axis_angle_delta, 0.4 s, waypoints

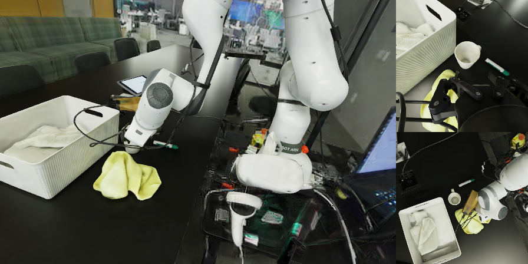R 521 89 104, 43 -42 -80, -70 -72 0, 88. Camera 170 660 575, 18 -83 -53, -95 -29 14

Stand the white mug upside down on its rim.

position: 1.8 0.4 -1.5; rotation: -0.41 -0.52 0.75 2.1; gripper: 8.8
